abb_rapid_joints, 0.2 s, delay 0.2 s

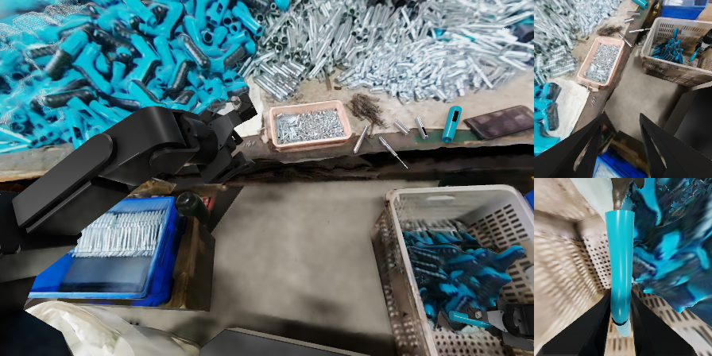R joints -50 65 82 -67 -9 58 10, 332 -505 285, -2 3 -100, 100 -9 -2, 26. L joints 107 -49 -85 96 95 -7 -67, 499 161 772, 46 -43 -78, -81 -57 -17, 51. Camera 243 41 1149, 48 15 -86, 17 -98 -8
T_ROB_R: MoveAbsJ [-49.8,65.2,81.9,-67.3,-9.3,57.9,10.1], vmax, fine, tool0;
T_ROB_R: g_MoveTo 25.6;
T_ROB_L: MoveAbsJ [106.9,-48.8,-85.3,96.2,95.3,-7.4,-67.1], vmax, fine, tool0;
T_ROB_L: g_MoveTo 50.9;

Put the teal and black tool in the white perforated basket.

T_ROB_R: MoveAbsJ [-43.4,63.1,84.7,-66.6,-3.7,49.4,7.1], vmax, fine, tool0;
T_ROB_R: g_MoveTo 0.0;
T_ROB_L: g_MoveTo 51.9;
